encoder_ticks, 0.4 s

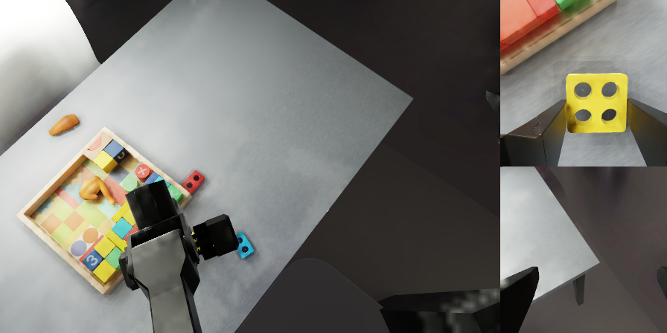R joints 0 71 75 -44 1 0, 356 -253 285, 76 -2 -65, -1 -100 2, 86. L joints 3 102 64 -41 1 2, 352 270 36, 20 0 -98, 2 -100 0, 41. Camera 222 191 733, 32 -12 -94, -34 -94 0
2052,2852,2898,1543,2062,2043,86,2088,3204,2775,1587,2054,2071,41

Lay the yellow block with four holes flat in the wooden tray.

2052,2852,2898,1543,2062,2043,86,2087,3185,2813,1529,2054,2070,34
